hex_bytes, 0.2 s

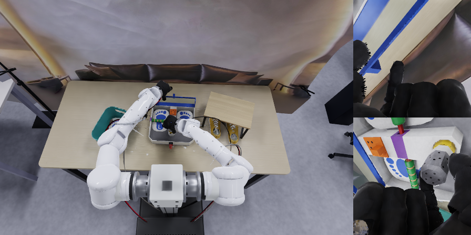R -23 1174 583, -1 100 0, 58 0 -82, 27, tips -43 -127 196, -22 -158 195, -42 -128 96, -29 -131 86, -8 -124 84. L -69 1109 800, 15 99 3, 26 -7 96, 39, tips -23 127 203, -14 172 189, -28 134 93, -16 135 89, 2 128 78. Camera 1279, 1 87 49, 100 -1 0

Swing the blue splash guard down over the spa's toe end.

8017FC853800800800C5A80080080080080080080080080080080080080080080080080080080080080091D800800800800800800800800800800800800800800800
